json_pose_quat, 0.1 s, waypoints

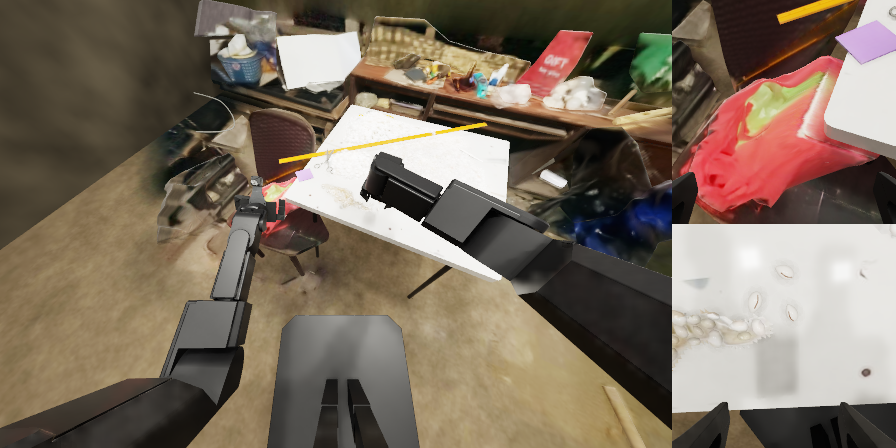R 597 -109 87, 8 -4 -100, -48 -88 -1, 59. L 607 265 83, 84 8 -54, -1 -99 -16, 99. Base. Camera 219 26 594, 50 0 -86, 0 -100 0
{"right": {"position": [0.597, -0.109, 0.087], "rotation": [0.008, 0.968, -0.246, 0.043], "gripper": 0.059}, "left": {"position": [0.607, 0.265, 0.083], "rotation": [0.070, -0.876, 0.042, -0.476], "gripper": 0.099}, "base": [0.000, 0.000, 0.000]}

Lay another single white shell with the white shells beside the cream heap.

{"right": {"position": [0.599, -0.110, 0.089], "rotation": [0.007, 0.967, -0.250, 0.042], "gripper": 0.060}}
